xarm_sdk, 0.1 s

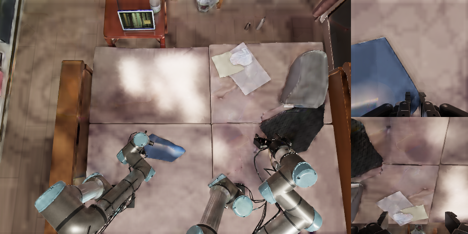R 378 -418 441, 51 0 -86, -3 100 -2, 88. L 372 215 33, 3 7 -100, 40 91 8, 15. Camera 309 24 1387, 16 -1 -99, 0 -100 1
right.set_servo_cartesian([378.3, -417.9, 440.7, -179.0, 30.8, -177.7])
right.set_gripper_position(850)
left.set_servo_cartesian([372.0, 214.5, 32.7, 175.4, -0.1, 156.2])
left.set_gripper_position(148)

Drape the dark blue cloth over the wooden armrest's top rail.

left.set_servo_cartesian([354.3, 232.5, 32.6, 173.4, -0.4, 161.7])
left.set_gripper_position(3)
